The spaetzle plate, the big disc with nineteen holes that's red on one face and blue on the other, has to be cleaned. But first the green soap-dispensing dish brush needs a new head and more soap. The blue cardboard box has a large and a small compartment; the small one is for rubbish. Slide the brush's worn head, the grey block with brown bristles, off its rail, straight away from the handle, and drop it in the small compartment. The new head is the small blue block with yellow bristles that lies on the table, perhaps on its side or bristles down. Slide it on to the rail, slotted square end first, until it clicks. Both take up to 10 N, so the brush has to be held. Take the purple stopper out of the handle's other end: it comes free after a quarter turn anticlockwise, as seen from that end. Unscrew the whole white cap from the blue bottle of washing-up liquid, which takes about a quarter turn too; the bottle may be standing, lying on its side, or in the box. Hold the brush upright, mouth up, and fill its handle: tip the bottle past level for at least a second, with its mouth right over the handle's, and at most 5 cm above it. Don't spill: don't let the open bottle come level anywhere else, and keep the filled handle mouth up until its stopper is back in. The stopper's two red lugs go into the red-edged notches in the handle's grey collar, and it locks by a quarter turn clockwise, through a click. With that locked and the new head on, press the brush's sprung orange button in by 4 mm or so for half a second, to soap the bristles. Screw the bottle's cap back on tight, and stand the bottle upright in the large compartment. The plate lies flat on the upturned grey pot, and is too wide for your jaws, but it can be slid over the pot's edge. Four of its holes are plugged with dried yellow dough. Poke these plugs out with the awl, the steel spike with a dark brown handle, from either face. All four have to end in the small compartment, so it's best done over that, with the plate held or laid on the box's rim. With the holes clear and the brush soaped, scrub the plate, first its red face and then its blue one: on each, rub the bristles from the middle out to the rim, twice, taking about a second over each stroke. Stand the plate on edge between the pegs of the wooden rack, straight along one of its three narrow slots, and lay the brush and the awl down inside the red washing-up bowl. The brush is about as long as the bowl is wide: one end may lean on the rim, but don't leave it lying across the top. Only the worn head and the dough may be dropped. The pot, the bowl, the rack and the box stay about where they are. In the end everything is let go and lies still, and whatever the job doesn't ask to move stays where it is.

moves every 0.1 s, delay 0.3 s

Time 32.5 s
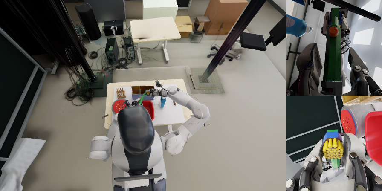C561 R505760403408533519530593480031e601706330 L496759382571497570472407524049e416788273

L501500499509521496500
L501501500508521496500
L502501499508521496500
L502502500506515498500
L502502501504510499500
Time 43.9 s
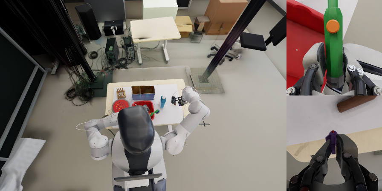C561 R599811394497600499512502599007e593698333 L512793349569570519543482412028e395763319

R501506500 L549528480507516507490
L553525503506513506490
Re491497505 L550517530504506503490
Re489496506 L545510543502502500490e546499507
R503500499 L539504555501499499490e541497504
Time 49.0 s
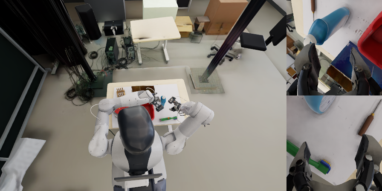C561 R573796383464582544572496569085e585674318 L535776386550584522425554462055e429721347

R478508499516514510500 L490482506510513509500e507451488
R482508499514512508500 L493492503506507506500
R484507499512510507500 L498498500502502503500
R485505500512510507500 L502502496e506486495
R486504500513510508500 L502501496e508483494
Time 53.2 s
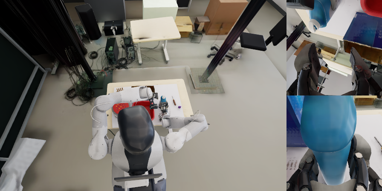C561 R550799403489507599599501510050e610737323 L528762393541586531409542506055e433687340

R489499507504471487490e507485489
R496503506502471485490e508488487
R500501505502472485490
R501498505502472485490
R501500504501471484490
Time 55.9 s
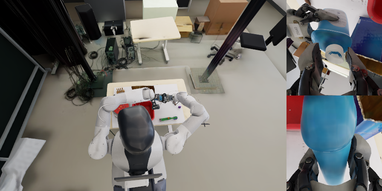C561 R537791404411543516501467594050e601714332 L533773397542585531410543505043e441693342

L498499503501499500466
L499499503
L499499502
R500500500500501501490 L498499502498494498490
R500500500501502501490 L498499503495489496490
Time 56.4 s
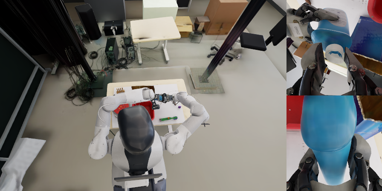C561 R538791404411543516501467594050e602714332 L533773397542585532410543505034e441693342

R500500500501503501490 L499499503491481493490
R500499500501503501490 L499499503489475490490
R500499500502503501490 L499499503489473490490
R500500500502504502490 L498499503488474490490e496509503
R501500500502505502490 L499499503488474490490e497506502
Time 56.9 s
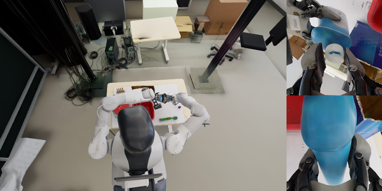C561 R537791404411542518503466594050e603714331 L533773397542585532414548483034e439696343

R501499501502506502490 L498499504489473490490
R501499500502506503490 L498499503489474490490
R500499500503506503490 L497498502489474490490
R501499501503506502490 L497498502489474490490
R501499500502505502490 L497498501488474490490
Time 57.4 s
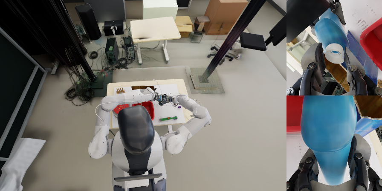C561 R537791404412539527512463592050e606715328 L532773397541585533444552436034e437702345

R500499500502504502490 L496498501488474490490
R501499501501504502490 L496498501488474491490e494518503
R501499501501503501490 L497499501488474491490e495520503
R501499501501503501490 L498500501488474490490
R501499501501503501490 L498500502491480492490
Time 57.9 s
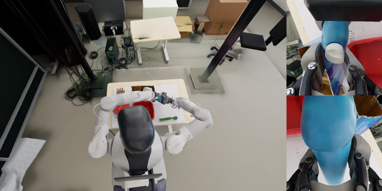C561 R537791404413534536521460589050e609716324 L531773396540585534491541409034e435707346

R501499501501502501490 L498500501494487495490
L494492498497494498490
Re503504496 L490484495
Re503504496 L481486488498501501490
R501499501 L474492483497503502490
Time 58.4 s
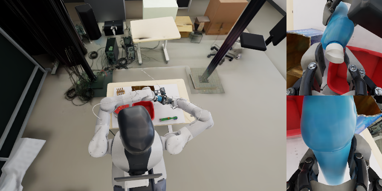C561 R537791404414533539524459588050e610717323 L531772396539585535527525407034e433712347

L465509474494508504490e466508498
L459524467492511507490e465515497
L462543466490510512490
L469551468490509515490
L480560471489508520490
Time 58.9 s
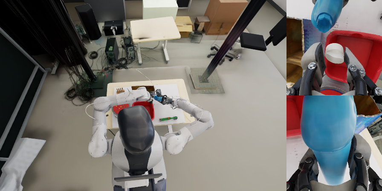C561 R537791404414533540525459588050e610718322 L521769389538588528521521405034e423711347

L488563474488506524490
L497560483492504520490
L499557493495502514490
L498553498497500507490
L498551500e515518497
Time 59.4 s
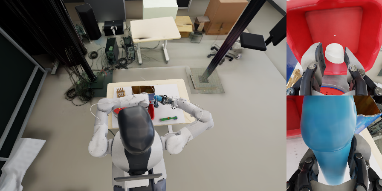C561 R538791404414533540525459588050e610718322 L507797372509599505501505400034e428719347

L497540500e509513497
L496529500
L498518501
L498514500
L499507501
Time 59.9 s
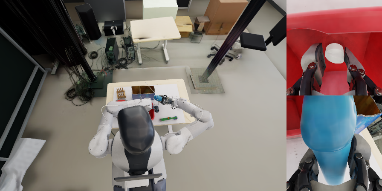C561 R538791404414533540525459588050e610718322 L507820371500600502500502400034e439728346

L499504500
L498504500
L498504500
L498504500
L498504500
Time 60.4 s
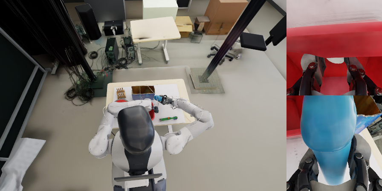C561 R538791404414533540525459588050e610718322 L507823371500600502500502400034e440731345

L498504500
L498504500
L498504500
L498504500
L498504500
L498504500
L498504500
L498504500500500500522
L498504500500500500522
L498504499500500500520
L498504497499500501505
L498503497
L498503497
L498503497
L499493497
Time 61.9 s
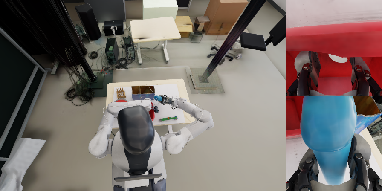C561 R538791404414533540525459588050e610718322 L507823372500600503500503400054e440730346

L499482497
L503465496501502499500
L505454493501504498500
L516450483501507493500
L525449477501508489500
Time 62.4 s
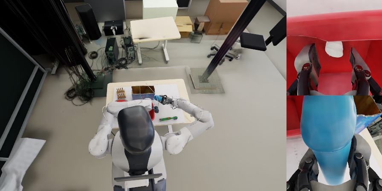C561 R538791404414533540525459588050e610718322 L507821370499600502500502400055e440729346

L542461477501504484500
L555473482501499480500e503499500
L559498485500494479500
L559515488499491478500
L548531489498490481500
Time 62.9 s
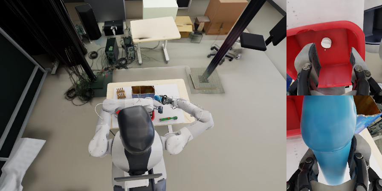C561 R538791404414533540525459588050e610718322 L517799362514599503492504400055e435719347

L538539492499489484500
L524534493499492489500e505540491
L515525494498495493500e503532491
L508512497498496496500
L502504500
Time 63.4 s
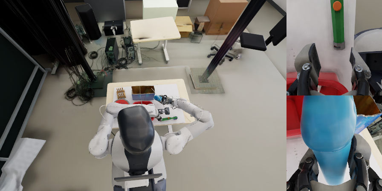C561 R538791404414533540525459588050e610718322 L546807356550586509510505401055e439733345

hold
hold
hold
R503490500502497503490 L504507501
R507480500504494505490 L509514502500501500500
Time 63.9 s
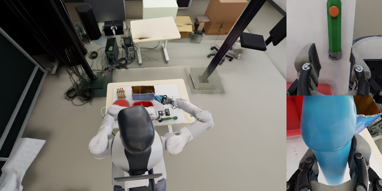C561 R538791404414533540525459588050e610718322 L549812355553584509514502401055e441740343

R511463504508491507490 L512521501
R513450505510488509490 L512523502
R509443510511490509490 L510521501
R503445511510492508490e500501501 L509518501
R498457508507494506490e501503500 L505511501500501500460e507511493
R498470507505498504490 L501505500500501501460e501509496
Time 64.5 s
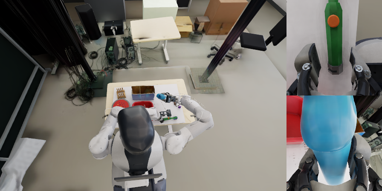C561 R541775404406518528517452586050e610718322 L554819356554584509513502401055e446744341

R498487503 L500500500499499500460
R499494501 L500500501500499500472
R500498500 L499488501500500500472
L499476501501501500472
L499468507510508503490
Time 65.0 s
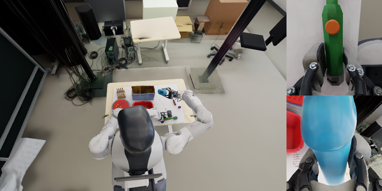C561 R541760407403509523515445582050e610718322 L556823356553584509512502401028e449746339

L496469511518516506490
L494474513522521508490
L493480513524522510490e502478506
L492483514525522510490e502481504
L495482511523522509490
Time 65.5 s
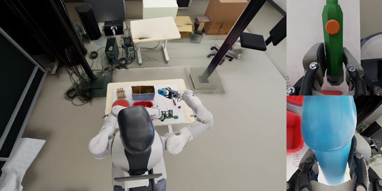C561 R541760407403509523515445582050e610718322 L554811359551585515497519402028e448738342

L493483513524522509490
L492483515525521510490
L491484513524521510490
L492483514524522510490e494483502
L491484514524522510490e492486502
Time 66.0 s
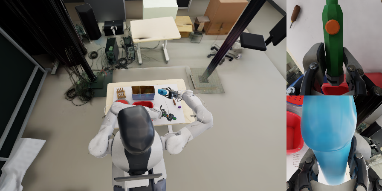C561 R541759407403509523515445582050e610717322 L552802367547582534456554428028e448726344

L492484514523521509490
L492483513524522510490
L491483515524521510490
L490484515524521510490e491481500
L490484515525521511490e489483500
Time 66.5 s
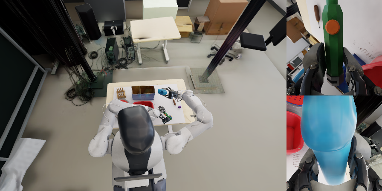C561 R541759407403509523515445582050e610717322 L549792374551571548427566480028e446715345

L490485514523520510490
L491484514523521510490
L489484516524521510490
L489484516525521510490e494478495
L489484516524520510490e493481495
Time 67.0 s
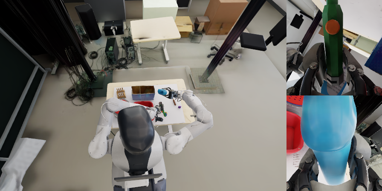C561 R541759407403509523515445582050e610717322 L547783380562557555421549538028e443704345

L490485516523519509490
L492488513518515507490
L492492511513510506490
L497495506507505503490
L499497504e496501501
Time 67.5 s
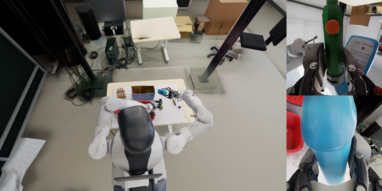C561 R541759407403509523515445582050e610717322 L544774386574544550439513578028e442693342

Le495503502
L500498502
L500498501
L500499502
hold
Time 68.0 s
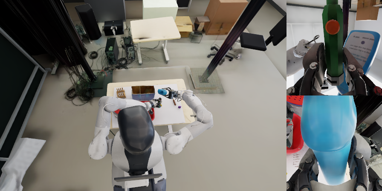C561 R541759407403509523515445582050e610717322 L543773388576543549444504583028e441691341

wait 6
R500501502505499499490
R500501503511499498490
R500502505518500495490
R500501505522500495490
R500500505523500495490
R501500505523500495490
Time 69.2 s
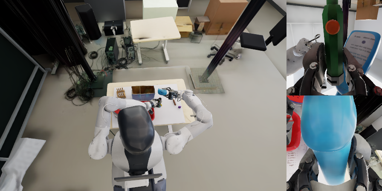C561 R541759407403508523512435575050e610718322 L543773388576543549444504583028e441691341

R502495506523500495490
R502491507523500494490e503506496
R502487509523500494490e504506496
R502484509524501496490
R501484506524501496490
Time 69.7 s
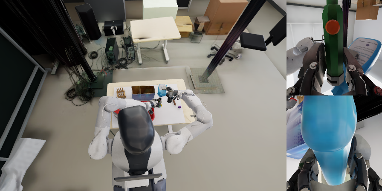C561 R541758409404508526504409542050e610719322 L543773388576543549444504583028e441691341

R501484502523500495490
R499481500524500495490
R499480500524500495490
R499483499518500497490
R500486500514500498490e504504494
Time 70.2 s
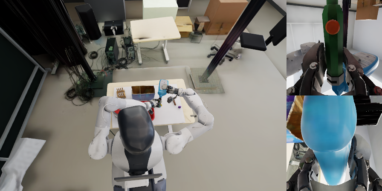C561 R542751412405506529494400501050e612720320 L543773388576543549444504583028e441691341

R500493500507500499490
R500497501
hold
hold
hold
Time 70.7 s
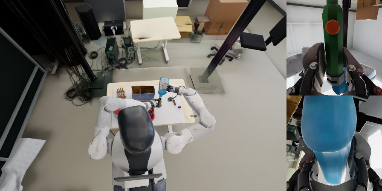C561 R542745411405504530488404476050e613720317 L543773388576543549444504583028e441691341

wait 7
R500504500495500501490
R500509500489500502490
R500516499480500503490
R500522499474500505490
R500523497472500505490
R499523495472500505490
R499519493472500506490
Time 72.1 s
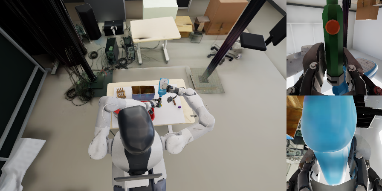C561 R541749412405505530494400497050e613721318 L543773388576543549444504583028e441691341

R498519491471500506490e501509500
R499514492472500505490e501509499
R499507492473500506490
R498502493473499507490
R499502494472500507490
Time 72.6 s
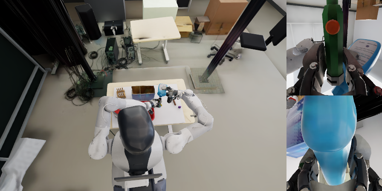C561 R541759409404509527505412548050e612723320 L543773388576543549444504583028e441691341

R503515506473505507490
R507527518474509508490
R509544529475514509490
R510552537476517509490e487526519
R506557538475518510490e484530520
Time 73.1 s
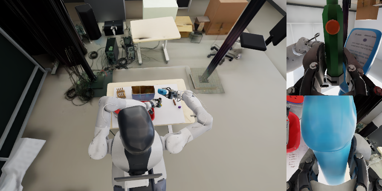C561 R541762410404507527519447582050e611725321 L543773388576543549444504583028e441691341

R502553540476519512490
R496553530481514509490
R495551523485510506490
R497540511492505503490
R499528502e488521505
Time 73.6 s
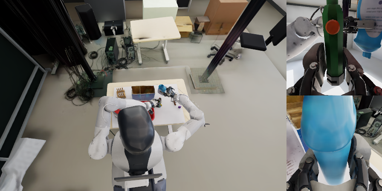C561 R545785429416505553553491584050e604735331 L543773388576543549444504583028e441691341

R501518500e494516501
R501512500
R500505500
R499503499
R499503498
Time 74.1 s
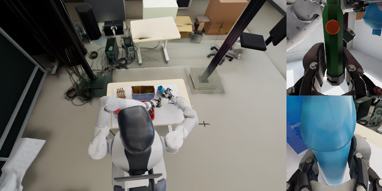C561 R544801433419507558559501581050e597745336 L543773388576543549444504583028e441691341

R499503498
R499503498
R499503498
R499503498
R499503498
R500503499
R500503499
R500503499
R500503499
R500503499
R500502498499499499537
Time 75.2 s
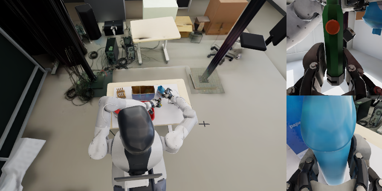C561 R544801434419506559559501581050e596746336 L543773388576543549444504583028e441691341

R500502498499500499537
R500501499500500500531
R501497501501500501512
R501498501
hold
hold
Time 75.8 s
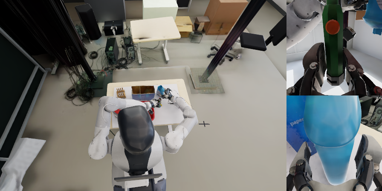C561 R543802433419507558558501581084e596746336 L543773388576543549444504583028e441691341

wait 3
R508500495498500497500
R517500489495500493500
R529496482493500489500
R534494477492500487500
R535492478493496482460
R531492480493492477460
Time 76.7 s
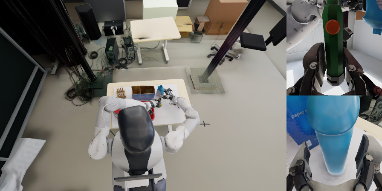C561 R548803430420516557558501581086e600742333 L543773388576543549444504583028e441691341

R527491486495490474460
R524493488495489473476
R524495487494490473488e505486492
R525497485494490472500e505488493
R526498482494491473500
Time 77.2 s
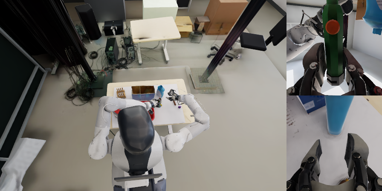C561 R565804418428555543547492588038e611730323 L543773388576543549444504583028e441691341

R527500479493492472500
R533504473491492472500
R536505469489491473500
R539503468489490476500
R540501467489489479500
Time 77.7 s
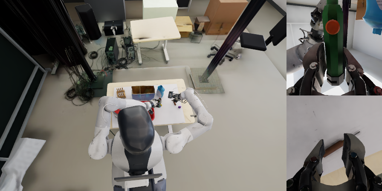C561 R580806407462590521526488596031e611722321 L543773388576543549444504583028e441691341

R538498474491492483500e476450514
R530497481493495489500e479465510
R515498491497497495500
R507499496
hold
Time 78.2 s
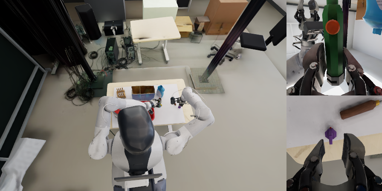C561 R597808393494600500507500600031e605706324 L543773388576543549444504583028e441691341

hold
hold
R499506501501501500500 L500502499501506499490
R499513502502502500500 L501505499503512499490
R499520500 L497510503505516499490
R498522499e490502513 L497512503506520498490
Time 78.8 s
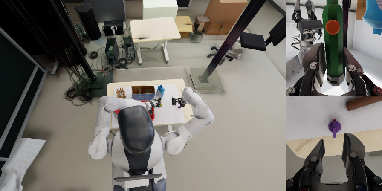C561 R600808391497600499506501600031e603702326 L544773388577542548446504584028e441692341

R499519500e487499514 L497512504504516499490e493519507
R502516499 L497509504503511499490e494516506
R502510498500501499469 L498503504501504499490
R500504499500501499469 L498501503
R499500500500500500482
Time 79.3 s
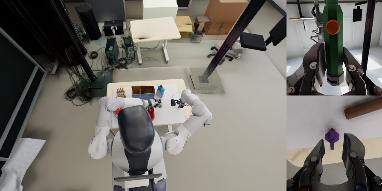C561 R599816392497600501507500600031e600703330 L544777386589537525474498597028e440697343

R499500500500500500494
R500500500500500500494
R500500500500500500494
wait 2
R499489500
R499479500
R488466501503507500494
R478459500506514499494e487461487
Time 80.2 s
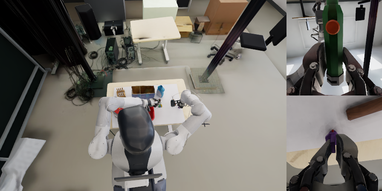C561 R599817392498600500508500600006e599703330 L543777387590537524476497597028e439698344

R468454498507519498494e480453485
R466453495506522497494
R463452494505523499494
R462451495505524500494
R463452495503524501494
